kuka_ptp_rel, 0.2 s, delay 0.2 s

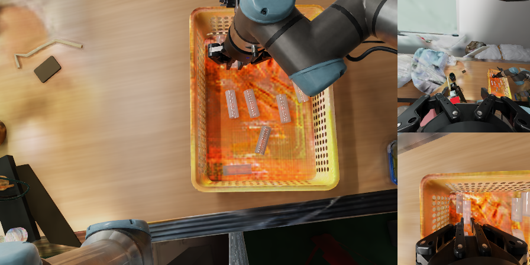R joints 120 -56 91 -133 -80 -141, 505 122 49, 3 22 -98, -13 -97 -22, 21. L joints 0 -87 -27 -158 62 -90, 258 619 707, 47 -4 -88, 0 -100 4, 88. Camera 220 114 906, 17 12 -98, -14 -98 -15

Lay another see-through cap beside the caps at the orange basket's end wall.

R: PTP_REL {A1 0.13, A2 0.70, A3 -0.49, A4 -0.25, A5 -0.02, A6 0.13}
R: GRIP(0.0)
